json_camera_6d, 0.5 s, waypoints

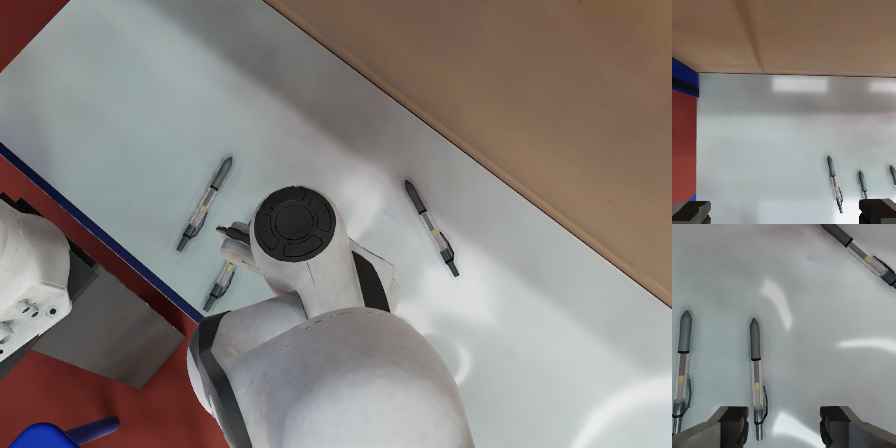R -27 71 968, 3 25 97, 92 37 -12, 40. L -204 -280 860, 1 26 96, 78 60 -17, 78. Camera 1063, 0 -27 -96
{"right": {"position": [-0.027, 0.071, 0.968], "rotation": [0.392, -0.892, 0.224, 0.919, 0.373, -0.123], "gripper": 0.040}, "left": {"position": [-0.204, -0.280, 0.860], "rotation": [0.622, -0.756, 0.201, 0.783, 0.598, -0.171], "gripper": 0.078}}

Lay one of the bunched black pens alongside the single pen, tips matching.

{"right": {"position": [-0.058, 0.070, 1.018], "rotation": [0.352, -0.899, 0.262, 0.936, 0.340, -0.092], "gripper": 0.040}, "left": {"position": [-0.204, -0.280, 0.860], "rotation": [0.622, -0.756, 0.201, 0.783, 0.598, -0.171], "gripper": 0.078}}
